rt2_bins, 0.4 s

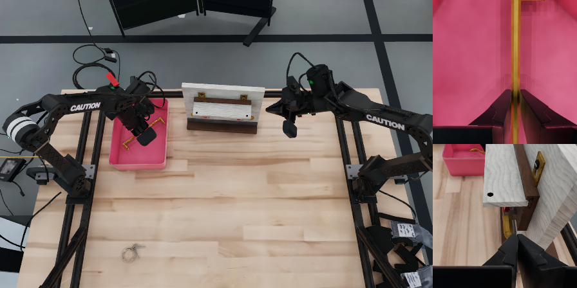R 203 -150 178, 17 82 -54, 99 -15 8, 0. L 211 278 31, 10 -14 -99, -76 -64 2, 7. Camera -305 10 1041, 41 0 -91, 0 -100 -1

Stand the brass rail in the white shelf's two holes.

0 128 128 128 128 128 128 255 128 128 167 128 128 128 255
